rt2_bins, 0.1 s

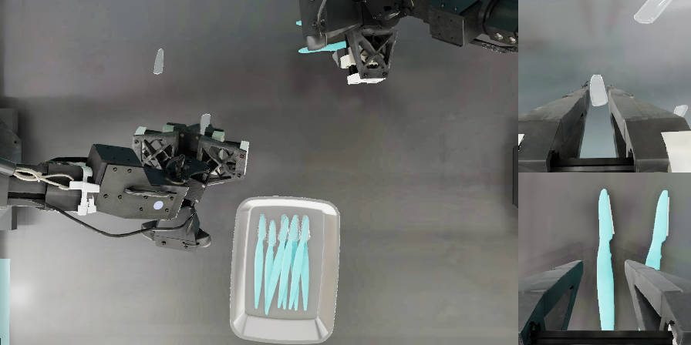R 197 -105 28, -5 35 -93, 99 12 -1, 27. L 59 94 42, 40 -6 -91, 13 99 -1, 12. Camera -12 -9 870, 1 2 -100, 1 -100 -2

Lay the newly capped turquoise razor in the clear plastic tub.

0 128 128 126 128 128 128 147 127 124 128 128 128 114 255
